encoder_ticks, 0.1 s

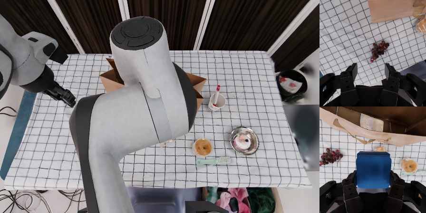R joints -19 -26 47 -130 17 112 -28, 391 -4 344, 4 -3 -100, 2 -100 3, 55. L joints -9 -24 11 -133 3 109 -21, 422 269 364, -2 -3 -100, -42 -91 3, 51. Camera 203 -24 842, 38 0 -93, 0 -100 0
1835,1752,2578,564,2246,3325,1728,55,1941,1776,2177,532,2083,3284,1814,51

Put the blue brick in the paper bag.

1726,1941,2656,718,2136,3312,1865,34,1986,1680,2223,465,2144,3270,1912,51
